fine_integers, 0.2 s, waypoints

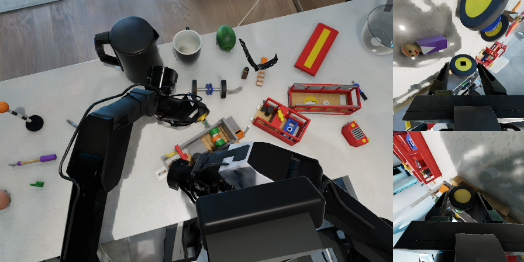R 293 -61 50, 50 -44 -75, -30 72 -62, 59. L 429 0 53, 1 -66 -75, 29 -72 63, 59. Camera 169 52 816, 26 -5 -96, -18 -98 0
29259,-6068,5046,-6438,25313,-8203,5945,42893,-44,5254,24003,3659,-1236,5926

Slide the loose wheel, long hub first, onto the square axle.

29265,-6069,5043,-6420,25309,-8204,1832,42893,-47,5236,23998,3660,-1227,1863
